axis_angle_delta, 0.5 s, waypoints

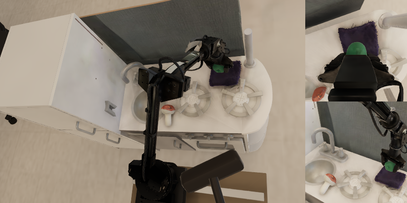R 396 -134 78, 2 1 -100, -27 -96 -1, 42. Camera 3 -244 845, 30 39 -87, 13 -92 -37

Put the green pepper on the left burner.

position: -0.3 0.2 0.9; rotation: 0.31 0.92 -0.24 1.8; gripper: 3.6
